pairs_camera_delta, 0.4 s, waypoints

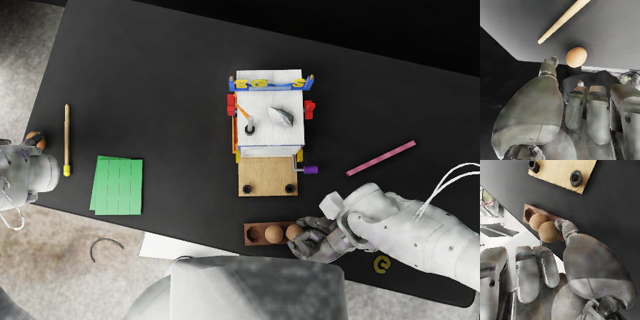R 131 170 932, -66 -21 73, 42 -90 12, 36, tips -48 -73 198, -46 -119 199, -24 -78 96, -5 -82 91, 16 -87 80. L -522 -42 962, 3 -23 97, -98 20 8, 70, tips -54 56 200, -53 139 200, -25 77 99, -5 79 94, 14 83 85. Camera 1012, 0 -15 -99

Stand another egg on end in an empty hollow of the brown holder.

R: position x=-2 y=+1 z=+3 rotation rx=-0.6 ry=-0.6 rz=+0.6 grip=-12 index index_x=+0 index_y=-1 index_z=+0 | L: position x=+0 y=+0 z=+0 rotation rx=+0.0 ry=+0.0 rz=+0.1 grip=+2 thumb thumb_x=+0 thumb_y=+1 thumb_z=+0 index index_x=+0 index_y=+0 index_z=+0
